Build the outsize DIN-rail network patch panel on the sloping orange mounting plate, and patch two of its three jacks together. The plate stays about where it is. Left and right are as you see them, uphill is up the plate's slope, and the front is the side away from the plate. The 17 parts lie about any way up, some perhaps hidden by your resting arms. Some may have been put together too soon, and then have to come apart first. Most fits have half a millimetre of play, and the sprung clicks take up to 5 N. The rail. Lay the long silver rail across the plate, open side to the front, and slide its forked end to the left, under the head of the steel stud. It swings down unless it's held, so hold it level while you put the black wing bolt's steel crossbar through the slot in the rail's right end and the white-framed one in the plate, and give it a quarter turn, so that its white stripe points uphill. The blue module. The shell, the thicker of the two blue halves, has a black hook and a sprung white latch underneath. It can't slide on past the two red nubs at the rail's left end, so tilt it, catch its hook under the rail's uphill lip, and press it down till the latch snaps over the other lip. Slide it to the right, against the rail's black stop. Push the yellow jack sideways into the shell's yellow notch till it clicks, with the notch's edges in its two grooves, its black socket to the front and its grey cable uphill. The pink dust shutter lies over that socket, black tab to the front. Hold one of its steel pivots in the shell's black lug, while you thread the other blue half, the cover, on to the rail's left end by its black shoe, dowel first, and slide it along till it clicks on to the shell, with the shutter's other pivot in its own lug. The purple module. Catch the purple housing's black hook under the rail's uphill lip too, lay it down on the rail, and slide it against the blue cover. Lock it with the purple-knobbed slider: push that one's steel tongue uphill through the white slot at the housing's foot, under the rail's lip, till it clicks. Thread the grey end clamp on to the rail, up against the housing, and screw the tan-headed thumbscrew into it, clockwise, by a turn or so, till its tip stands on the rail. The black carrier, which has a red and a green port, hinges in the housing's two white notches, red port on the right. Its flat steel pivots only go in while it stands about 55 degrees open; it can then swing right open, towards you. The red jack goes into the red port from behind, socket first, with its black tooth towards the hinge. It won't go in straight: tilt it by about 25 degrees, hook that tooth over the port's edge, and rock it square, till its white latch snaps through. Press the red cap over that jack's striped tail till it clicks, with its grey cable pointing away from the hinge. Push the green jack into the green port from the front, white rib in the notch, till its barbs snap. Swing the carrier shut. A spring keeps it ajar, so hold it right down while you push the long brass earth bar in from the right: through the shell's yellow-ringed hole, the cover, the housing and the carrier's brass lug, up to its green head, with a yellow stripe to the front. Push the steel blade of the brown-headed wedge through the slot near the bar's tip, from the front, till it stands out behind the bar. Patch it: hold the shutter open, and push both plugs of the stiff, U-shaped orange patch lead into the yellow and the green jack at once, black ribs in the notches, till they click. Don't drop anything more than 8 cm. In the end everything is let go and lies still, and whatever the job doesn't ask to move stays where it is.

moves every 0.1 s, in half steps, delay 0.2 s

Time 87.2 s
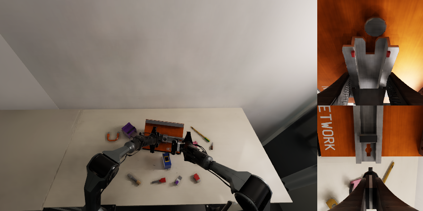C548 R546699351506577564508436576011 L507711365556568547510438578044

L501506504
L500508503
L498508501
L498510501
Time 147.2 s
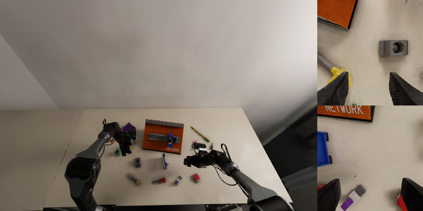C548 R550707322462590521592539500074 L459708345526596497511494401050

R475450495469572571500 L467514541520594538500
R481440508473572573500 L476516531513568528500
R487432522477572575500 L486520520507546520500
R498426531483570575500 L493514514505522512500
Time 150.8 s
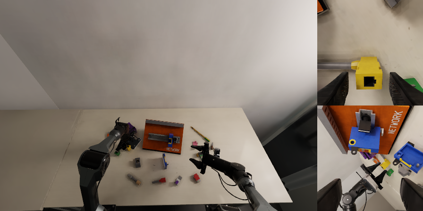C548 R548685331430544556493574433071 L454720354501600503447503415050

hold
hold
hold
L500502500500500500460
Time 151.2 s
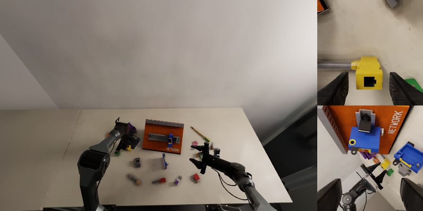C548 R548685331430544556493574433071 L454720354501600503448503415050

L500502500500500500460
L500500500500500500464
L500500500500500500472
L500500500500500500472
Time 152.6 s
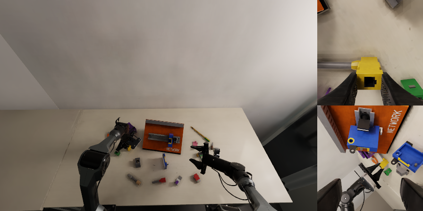C548 R547685329429546554498575434071 L454720354501600503448503415029

R482494455535428433500 L503362476526498496490
R500494463538430428500 L527374485535488501490
R514494470541432425500 L547402496538478507490
R528486484544436423500 L585438519544466505490
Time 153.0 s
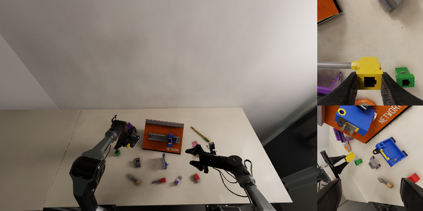C548 R543683323429560537542578454071 L455705352502599512449512415029

R539480493546440421500 L612456535548460501490
R552464508549446421500 L641458542555462490490
R562452520553450420500 L657452539558464479490
R568432534556458421500 L668452527555472469490
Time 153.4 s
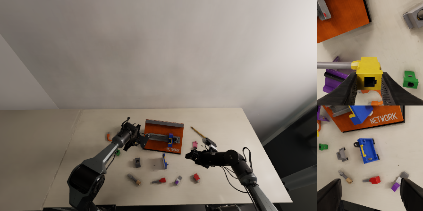C548 R546681319446578530581559492071 L469696354494594533462528412030

R571418542560464422500 L671450514551476461490
R561422540549474437500 L653472503543484461490
R550432534541482452500 L634492496536488462490
R530458522523490472500 L598522498523494472490
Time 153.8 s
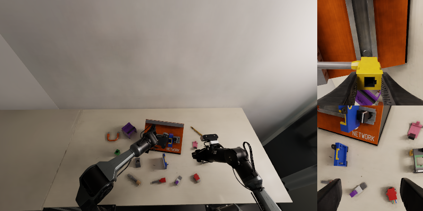C548 R556672323471586542595519525071 L495691356499582557480556419030

R515474514514494485500 L571546500511498482490
R505486509509496492500 L548538501505500490490
R502488509507496496500 L537520503
R502488509507498496500 L522498505
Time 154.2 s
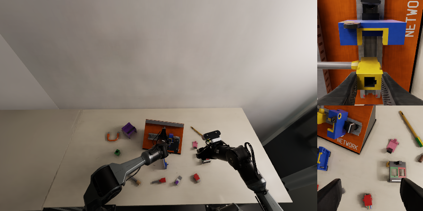C548 R561666326481585550595503531071 L511696355507574566491567426030

R502488509507498496500 L515486505
R501490507506498498500 L512480508
R500492506 L509480508
R500494506 L509480508
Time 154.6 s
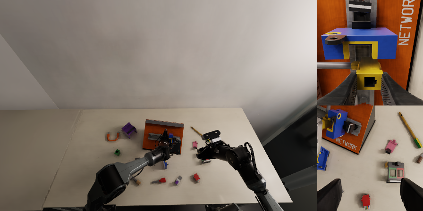C548 R561666326482584551595501532071 L513700354507575566491566426030

R498494504 L508480509
R500496503 L505484506
L504490505
L501494502
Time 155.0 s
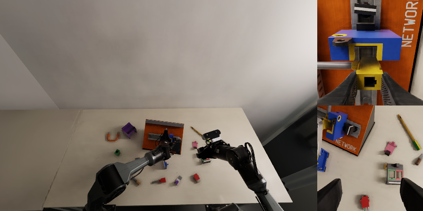C548 R561665327482584552595500533071 L514699355508574567492567426030

L501494502
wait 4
L504498499501498502490
L509498498
L510500497
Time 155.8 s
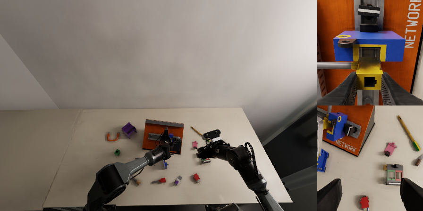C548 R561665327482583552594500533071 L515698355508573567492568427030

L507506496500496506490
L502512496498496507490
L499514496497496508490
L498514494497498505490
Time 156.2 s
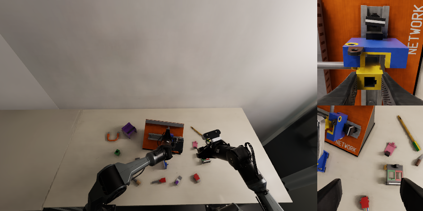C548 R561665327482583552594500533071 L517696355509572569493569428030

L499512496
L500512494
L500512494
L500512494
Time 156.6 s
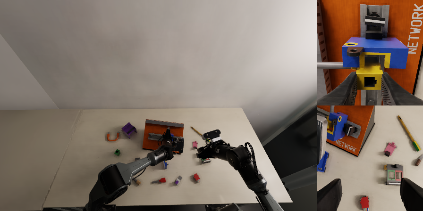C548 R561665327482583552594500533071 L518696355508572569493569428030

L500512494
L503512495
L505512493
L506508495
L506506495
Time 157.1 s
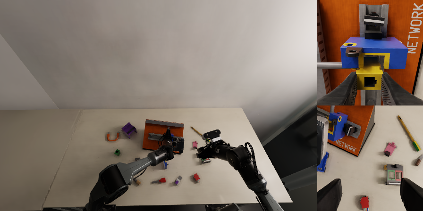C548 R561665327482583552594500533071 L518696355507572569493569428030

L505506496
L505506496
L505506496
L505506496
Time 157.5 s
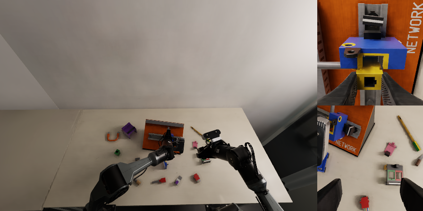C548 R561665327482583552594500533071 L518697355506573568493569428030

L505504496
L505502496
L505500496
L503500497
L503500497
L503500497
L503500497
L503500497
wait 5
L495500504
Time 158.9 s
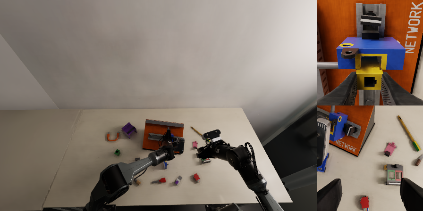C548 R561665327482583552594500533071 L518698355506573568492568427030

L494500502
L494500502
L494500502
L494500502
L494500502
L494500502
L494500502
L494500502
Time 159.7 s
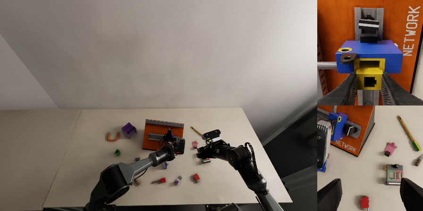C548 R561665327482583552594500533071 L519698354507573568492568427030

L494500502
L494500502
L494500502
L496500501
L496500501
hold
hold
L497500500
L500498500500498503490
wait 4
L504498502
L511498501
L517500498
L521500497
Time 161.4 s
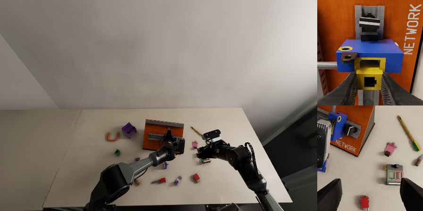C548 R561665327482583552594500533071 L518698355505573568492568427030

L523500496
L526500496
L525500495
L523500496500504494490
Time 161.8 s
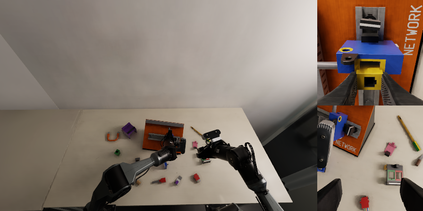C548 R561665327482583552594500533071 L519697355503573568492568427030

L523502496500506494490
L523502496500506494490
L523502496500506494490
L523502496500506494490
L522500495500506494490
L520500496500506494490
L519500497500506494490
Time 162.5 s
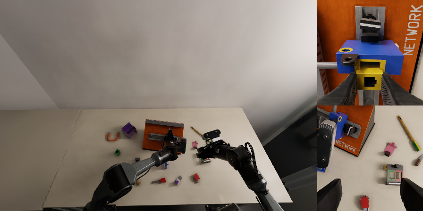C548 R561665327482583552594500533071 L519697355502573568492568427030

L509500498
hold
hold
L500500500500500500517
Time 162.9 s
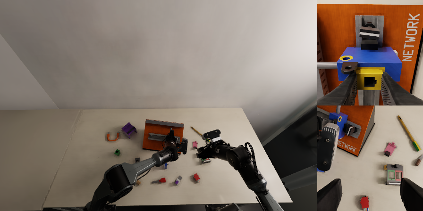C548 R561665327482583552594500533071 L522698354505573568492568427030

L500500500500500500517
L500500500500500500515
L496500501
L494498502
L494498502
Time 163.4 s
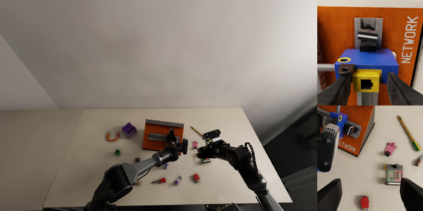C548 R561665327482583552594500533071 L523698354506573568492568427045

L496498501
L496500501
L496498501
L497498503
L497500503
L496500501
L496500501
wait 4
R496478511507500502500 L498490491
R494454521511502504500 L497482484
R493436553514512507488 L492470470496494495500
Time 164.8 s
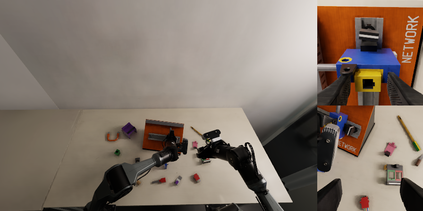C548 R561665327482583552594500533071 L522698354506573568492568427045

R492432580513520510488 L488458458494488490500
R501478618503538513487 L472474458481464472507
R507526647493550514493 L457498463469444458507
R515570659487556516489 L447520466460424447510
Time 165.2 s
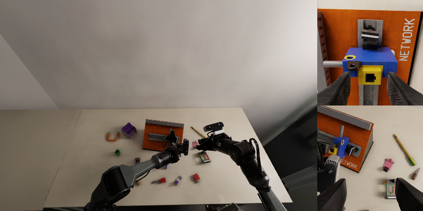C548 R560654333480577560595501530060 L523694351507573568493568427046

R518592659486558515493 L441530471456414443507
R521616619485548510491 L445528473455408441510
R522634584483538504494 L451524471455408441507
R525658529476524497500 L457518468456406443510
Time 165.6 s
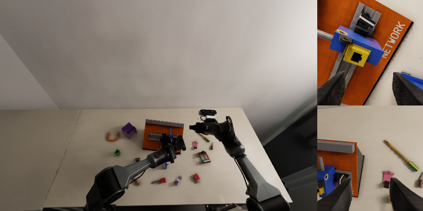C548 R560665359492581558599510499045 L517695344506583555540549423060

R525674492471516494500 L461516467455404444507
R527680458468510490500 L467512468454404447510
R528678444467508489500 L470510465453404448507
R527658448471506491500 L474510464453404451510
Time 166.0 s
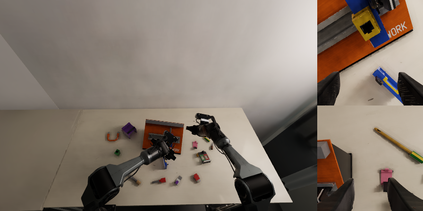C548 R562685364499587550598509485041 L512698340508591542580519443071

R523640456477504491500 L477512464451402452507
R516600476486502496500 L481516469451402455511
R513570491493502498500 L484518472451402455508
R510538499 L488518476452400457511
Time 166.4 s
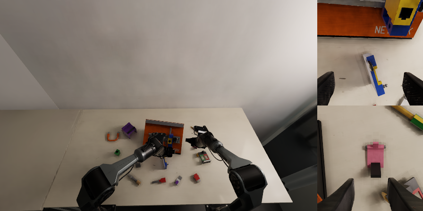C548 R566713355505594534598501482041 L508700334517596524599484497085

R508522501 L492516481454400458507
R507516496 L493512485452400459500
R509514495 L492510488452400459500
R509514495 L491506492452398462500
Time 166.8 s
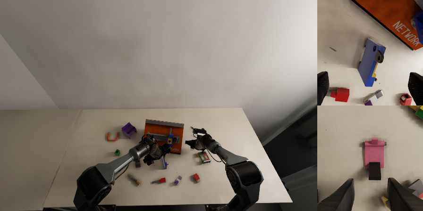C548 R566718355505594533598502482041 L507703330526596513584471546097

R508514493 L490504495450398464500
R508512493 L490504498449398465500
R505508496 L487504500450400466500
R503504497 L495512504457416471500
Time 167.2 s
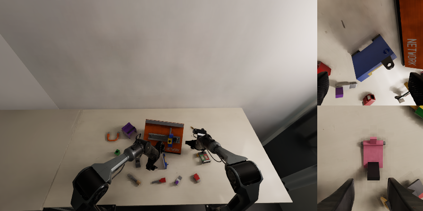C548 R567719354505594532598501481041 L506705327540592506535479591097

L501518507464430476500
L508524506476456484500
L510530505485474492500
L504526502492486497500
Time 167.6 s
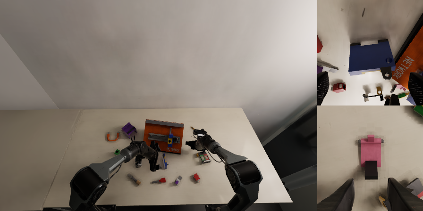C548 R567720354506595532598500481041 L506707327549587506494496600097

L500518500493490498500
L497512500494492500500
L497510497494494500500
L497510497494494500500
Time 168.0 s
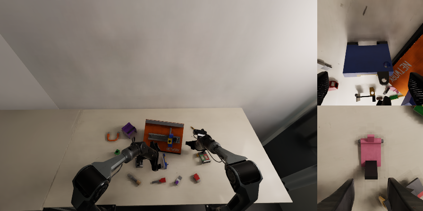C548 R568720354506595532598500481041 L507709329551586508484500599097

L497510497494496500500
L497508497494496500500
L497506497
L497504500
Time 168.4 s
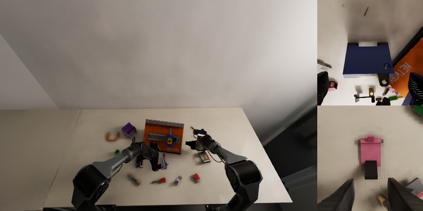C548 R568720354506595532598500481041 L507710329551586508483501599097

L497502500
hold
hold
hold
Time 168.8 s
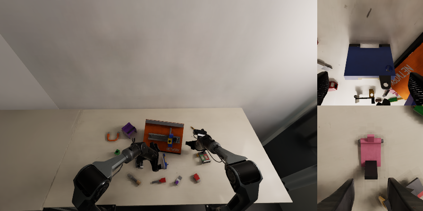C548 R568720354506595532598500481041 L507710328551586507482503598097

L504508502
L508516503
L515526505
L521532509
L523534509
L524528506
L522522507
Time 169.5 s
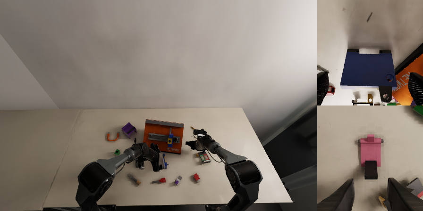C548 R568720354506595532598500481041 L509715329550586506480505598097

L516510507
L516506507
L516504507
L518506508
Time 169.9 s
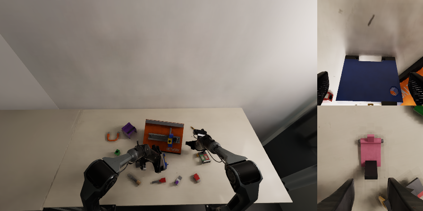C548 R568720354506595532598500481041 L510720329550586506480505598097

L518508508
L518508508
L516504507
L514498507
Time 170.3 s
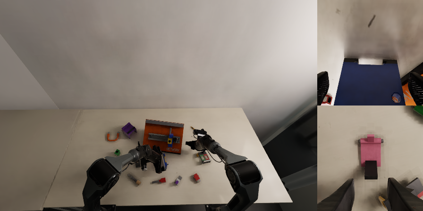C548 R568720354506595532598500481041 L512722329550586506480505598097

L511494506
L509492508
L509492508
L508494506
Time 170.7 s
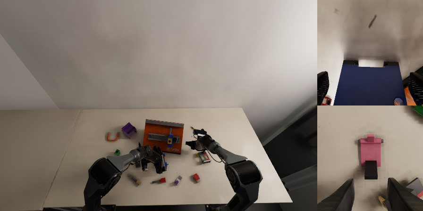C548 R568720354506595532598500481041 L513723329550586506480505598097

L504496502
hold
hold
hold
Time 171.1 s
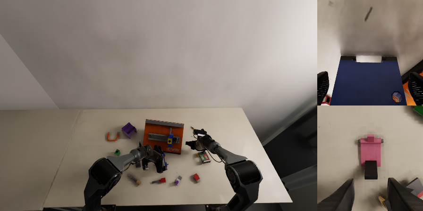C548 R568720354506595532598500481041 L514722330551586507481503598097

L500500500500500500460
L500500500500500500460
L500498500500500500460
L500500500500500500460
L500500500500498500460
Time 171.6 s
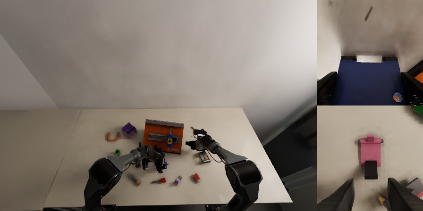C548 R568720354506595532598500481041 L514722330551586507481503598076

L500500500500500500460
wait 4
R501508504
R502516509
R503526510
R503534510
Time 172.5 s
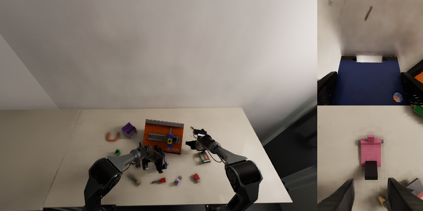C548 R568720354506595532598501481041 L514722330551586507481503598076

R502532509
R501524504
R503520503
R503520503
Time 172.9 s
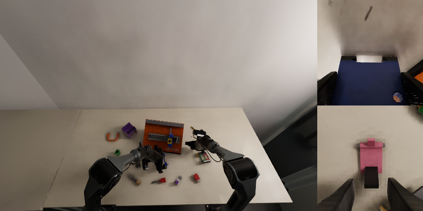C548 R568724356506594532598501481041 L514722330551586507481503598076

R503524503
R501524504
R501524504
R501518502
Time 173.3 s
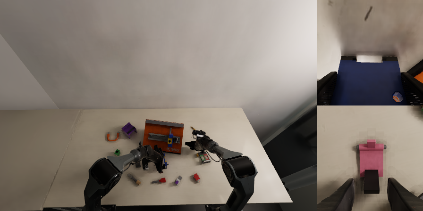C548 R568726357506594532598501481041 L514722330551586507481503598076

R501512502
R503508500
R502506499
R502506499
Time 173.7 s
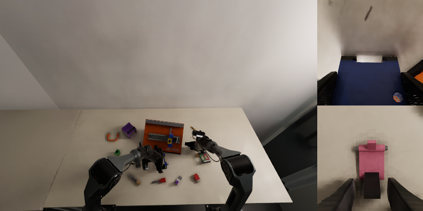C548 R568728357506594532598501481041 L514722330551586507481503598076

R502506499
R502506499
hold
hold
hold
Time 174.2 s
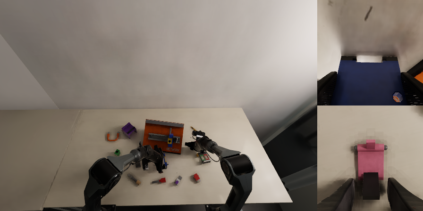C548 R568729357506595532598500481041 L514722330551586507481503598076

hold
R498500501502500499460
R500500500502500499460
R499500498500500500474
R497500497499500498484
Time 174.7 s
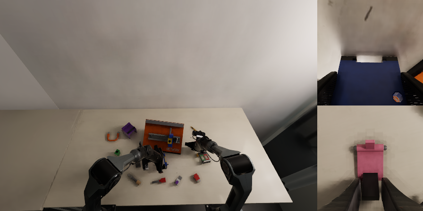C548 R569729357506595532598500480022 L514722330551586507481503598076

R497500497499500498484
R499500498500500500484
hold
hold
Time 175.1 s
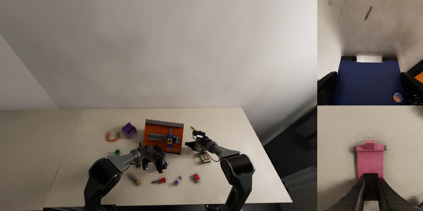C548 R569729357507594532598500480017 L514722330551586507481503598076

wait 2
R499490498 L500490500
R499482498 L500480500
R498464501497506500490 L492458509504502499490
R495448504497514503490 L486438517507506496490
R493438516498542504490 L458416546523514493490
R491438523498568507490 L430406576538522489490
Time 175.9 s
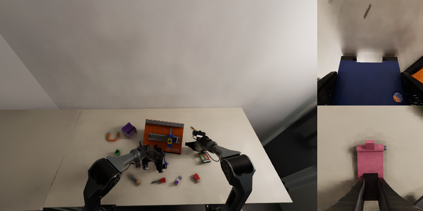C548 R569727356508595530598498479017 L513720330551586507482502598076

R491450526500592506490 L407408591552528490490
R495466525498602501490 L399414594559530492490
R500510518500594497490 L399438582560528496490
R503542516503582495490 L401462572558524500490
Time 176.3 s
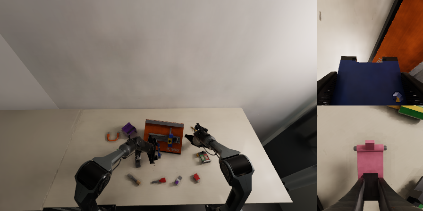C548 R567719361515595525584501446017 L502707343556581519492483598076

R505550509503554495490 L400482562558520506490
R504542507505532496490 L396488560557514509490
R502518506503512497490 L413488549549508511490
R499504508 L426488540539504511490
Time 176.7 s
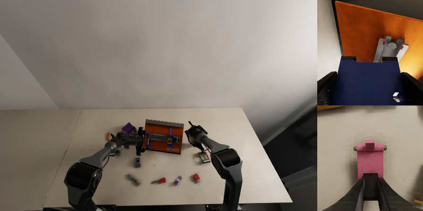C548 R567725363527595517555499416017 L486703355560572534504455589076

R498498507 L456488522523500509490
R498498507 L478490508512500505490
R498498507 L491490502507500502490
R498496507 L494490500
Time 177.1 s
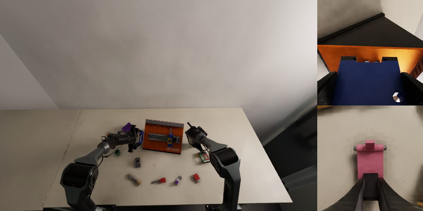C548 R568727362529594516552499414017 L475703361558568545509439579076

R498496507 L494490500
R500496506 L494492500
L496494501
L496496501
